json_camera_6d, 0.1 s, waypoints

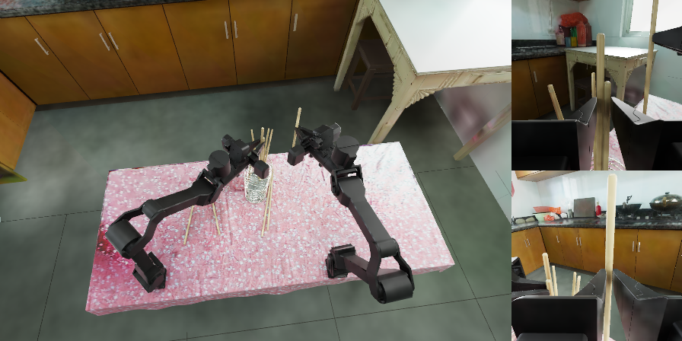R 134 -126 831, -57 -68 47, 82 -47 32, 5. L 14 -90 882, 68 -63 38, 74 58 -36, 12. Camera 989, -1 -47 -88
{"right": {"position": [0.134, -0.126, 0.831], "rotation": [0.000, -0.567, -0.824, 0.822, -0.470, 0.323], "gripper": 0.005}, "left": {"position": [0.014, -0.090, 0.882], "rotation": [-0.005, -0.523, -0.852, 0.736, 0.576, -0.357], "gripper": 0.012}}

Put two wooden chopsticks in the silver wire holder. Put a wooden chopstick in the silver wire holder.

{"right": {"position": [0.135, -0.126, 0.831], "rotation": [0.000, -0.567, -0.824, 0.821, -0.470, 0.323], "gripper": 0.001}, "left": {"position": [0.015, -0.077, 0.904], "rotation": [0.022, -0.559, -0.829, 0.736, 0.570, -0.365], "gripper": 0.035}}
